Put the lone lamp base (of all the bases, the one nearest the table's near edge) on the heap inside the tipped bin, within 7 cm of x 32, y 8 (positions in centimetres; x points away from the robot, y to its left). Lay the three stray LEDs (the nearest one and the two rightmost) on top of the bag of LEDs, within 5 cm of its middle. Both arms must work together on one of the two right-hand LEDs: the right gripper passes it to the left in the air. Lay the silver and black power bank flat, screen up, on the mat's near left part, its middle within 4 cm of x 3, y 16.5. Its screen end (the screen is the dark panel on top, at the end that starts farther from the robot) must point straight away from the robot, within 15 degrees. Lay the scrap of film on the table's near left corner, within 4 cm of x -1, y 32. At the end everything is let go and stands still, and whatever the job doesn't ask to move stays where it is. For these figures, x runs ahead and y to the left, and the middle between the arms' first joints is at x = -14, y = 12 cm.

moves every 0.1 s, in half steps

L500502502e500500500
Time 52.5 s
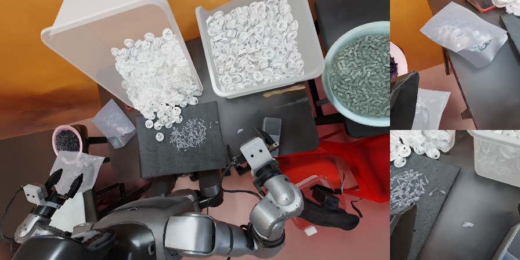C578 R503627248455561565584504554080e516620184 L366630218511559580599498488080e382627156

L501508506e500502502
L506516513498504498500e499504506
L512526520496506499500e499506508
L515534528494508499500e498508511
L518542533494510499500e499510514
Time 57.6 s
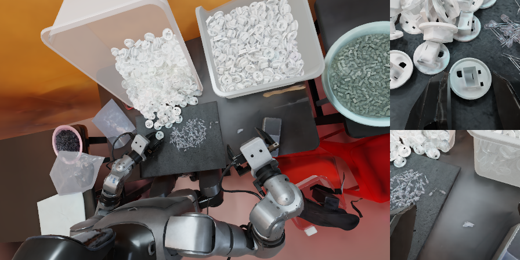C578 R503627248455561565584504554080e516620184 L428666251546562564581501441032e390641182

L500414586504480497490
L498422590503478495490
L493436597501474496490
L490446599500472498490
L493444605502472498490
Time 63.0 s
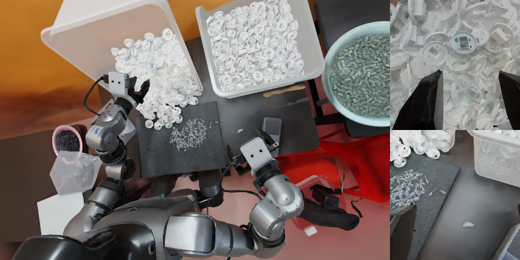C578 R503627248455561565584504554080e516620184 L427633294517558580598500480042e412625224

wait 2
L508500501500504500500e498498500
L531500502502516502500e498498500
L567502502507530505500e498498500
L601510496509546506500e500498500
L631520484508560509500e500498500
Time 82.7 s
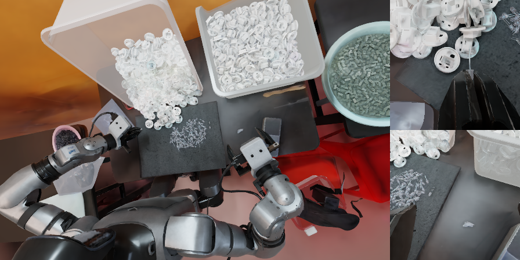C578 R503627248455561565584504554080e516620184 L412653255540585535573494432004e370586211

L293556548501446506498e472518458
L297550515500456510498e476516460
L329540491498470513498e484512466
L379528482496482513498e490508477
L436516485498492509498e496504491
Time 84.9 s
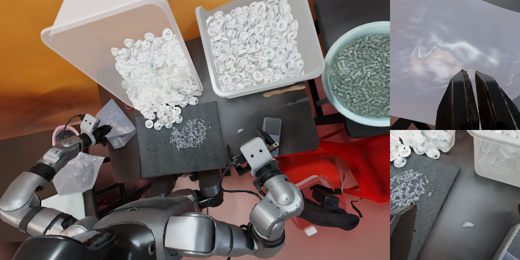C578 R503627248455561565584504554080e516620184 L375666257523587543589500454009e366591205

L500500502502498498505
hold
hold
hold
L516454499500500500513
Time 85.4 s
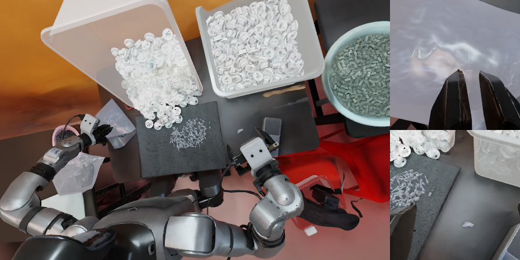C578 R503627248455561565584504554080e516620184 L375665257523587544589500454014e366590205

L530410498500500500513
L529428493498500498508
L521480484491502498500
L508504490494502499500
L506500497
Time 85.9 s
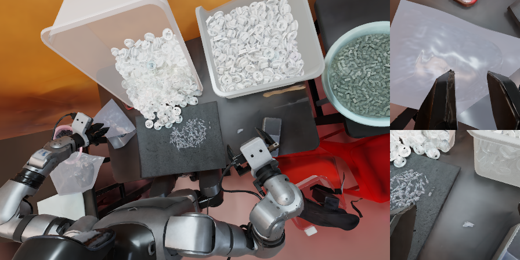C578 R503627248455561565584504554080e516620184 L378655257523587544589499455024e365585201

L506500499
L506500501
L504498501
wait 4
Re500500500
R498502502e500502500
R497506507e498502502
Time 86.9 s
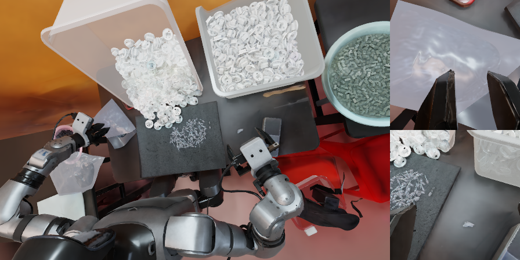C578 R503627248455561565584504554080e516620184 L379655256523587543589499454024e365585201

R496512511500502500500e498504502
R495514515500504500500e496506503
R491518518502504502500e496506503
R490520520502506502500e496508503
R486524521e495508505
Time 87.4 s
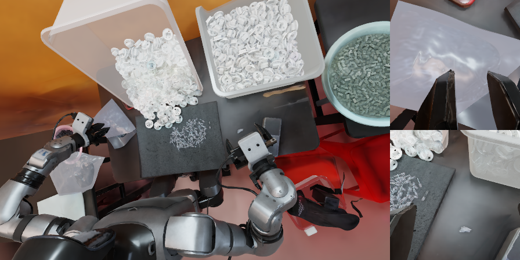C578 R502631252459561568586503550080e515621185 L379655257523587543589499454024e365585201

R484526523500506502500e495510507
R482528526501506504500e495510507
R480530526501508504500e493510507
R478530526501508504500e493512507
R474532525501510504500e494512509
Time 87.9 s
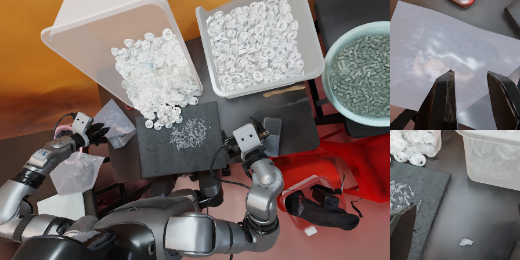C578 R499637257463560571590504544080e514623186 L379655257523587543589499454024e365585201

R472532524499510504500e492512510
R467534520499510504500e492514510
R467534520499510504500e492514510
R464536517497512505500e491514508
R464534515496512503500e492512512
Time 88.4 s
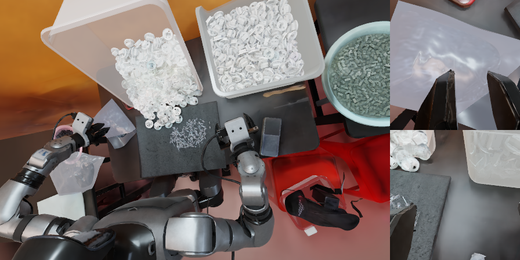C578 R494645262469561573594505535080e512626188 L379655257523587543589499454024e365585201

R459534508495512505500e490514510
R460534505494512503500e490514510
R460532501492512503500e490514510
R459532497490510502500e490512512
R458532494490510502500e490512512
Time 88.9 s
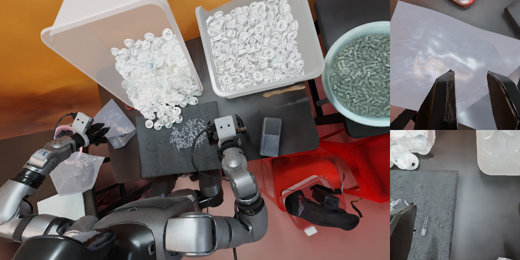C578 R487653263478565572597506524080e510629190 L379655257523587543589499454024e365585201

R459532489488510502500e490512510
R461530487488510500500e487512508
R462528483488508500500e488512510
R464526480487508498500e489510508
R467524478487508498500e489510508
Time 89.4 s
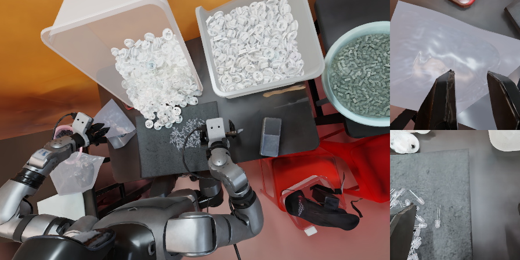C578 R482659260486572568599505515080e509631192 L379655257523587543589499454024e365585201

R467520478487506498500e489510508
R469520475487504498500e489510508
R471516477489502498500e491508508
R474514478489502498500e491508508
R476510480491502498500e493506507
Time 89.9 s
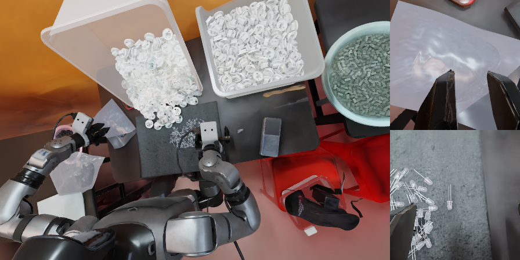C578 R479664255494579562600501509080e507632193 L379655257523587543589499454024e365585201

R478508482491500498500e493506507
R481506483494498499500e495504505
R482502489496498501500e495504505
R482502493e494504503
R485498495e496504503
